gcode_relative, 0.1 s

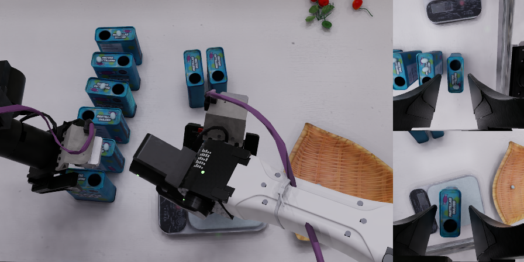R 245 10 125, 64 -16 -75, -19 -98 4, 61. L 227 248 133, -4 -63 -77, -100 5 1, 53. Camera 1 13 855, 39 5 -92, 4 -100 -4

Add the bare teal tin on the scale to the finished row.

T1 G91 G1 X-0.8 Y0.5 Z0.1 A0.0 B0.0 C0.0 S61.9
T2 G91 G1 X0.0 Y0.0 Z0.0 A0.0 B0.0 C0.0 S52.3
